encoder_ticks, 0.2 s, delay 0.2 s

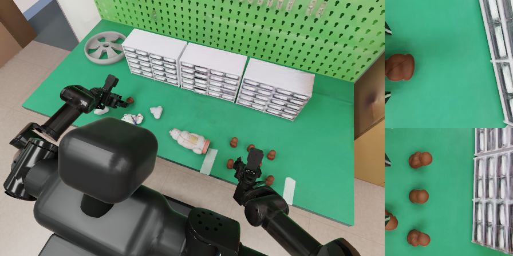R joints -45 -88 91 -135 -85 -3 -45, 394 -299 149, 77 3 -64, 3 -100 0, 55. L joints -12 49 -13 -84 35 47 -18, 528 427 42, 61 -18 -77, -29 -96 -1, 63. Camera -16 -218 1040, 46 20 -87, 39 -92 0
1533,1050,3083,517,1083,2009,1532,55,1913,2601,1899,1090,2443,2583,1841,63

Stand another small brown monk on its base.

1533,1050,3083,517,1083,2009,1531,55,1847,2551,1844,1191,2399,2541,1819,62
